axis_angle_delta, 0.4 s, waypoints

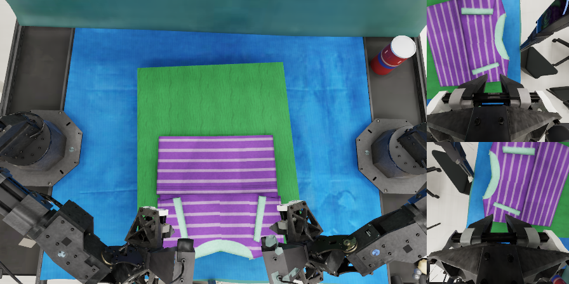R -206 -115 156, 4 40 -92, 96 23 14, 27. L -220 108 159, 9 -39 -92, -99 9 -13, 27. Camera -157 33 816, 23 -2 -97, 2 -100 2

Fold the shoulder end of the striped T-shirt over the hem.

right position: -2.8 0.6 -1.0; rotation: -0.18 0.97 0.13 21.4; gripper: 2.8
left position: -3.0 -0.7 -1.2; rotation: 0.00 0.98 -0.20 21.1; gripper: 2.8
